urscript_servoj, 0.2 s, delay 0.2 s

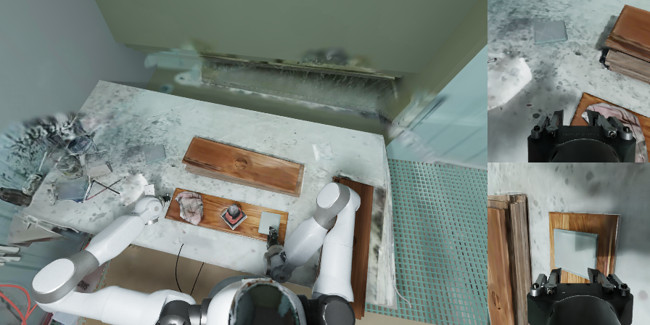R joints -153 -76 62 135 -77 24 -81, 331 -113 97, 64 1 -77, -76 19 -62, 44. L joints 120 14 -58 -108 -125 22 -37, 513 413 160, 52 8 -85, 15 -99 0, 40. Camera 55 40 1355, 47 -2 -88, -3 -100 1
servoj([-2.6691, -1.3190, 1.0799, 2.3553, -1.3443, 0.4112, -1.4090]) # right
rq_move(144) # right
servoj([2.1027, 0.2429, -1.0092, -1.8859, -2.1829, 0.3771, -0.6378]) # left
rq_move(155) # left

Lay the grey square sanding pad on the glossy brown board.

halt
